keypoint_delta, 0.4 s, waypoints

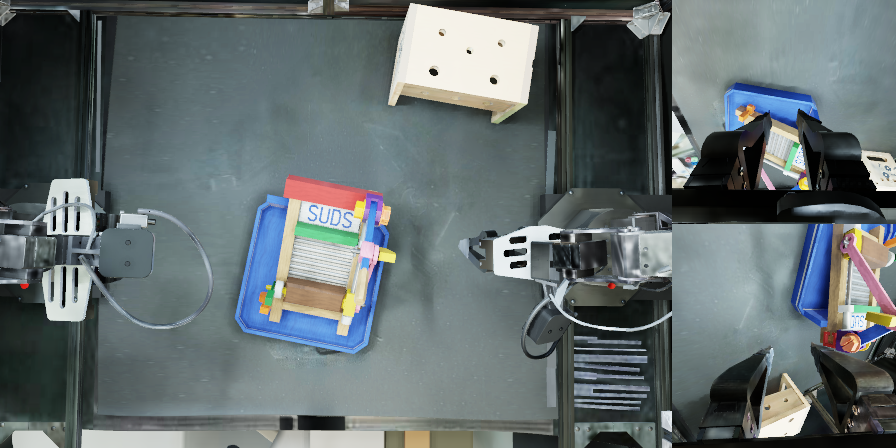R 215 680 4, -45 89 3, -89 -45 -5, 38. L -252 611 0, 26 97 0, 0 0 100, 22. Camera 859, 2 100 5, 100 -2 0

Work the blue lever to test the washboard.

R501516505521506497509510493 L500499500501501506501501497
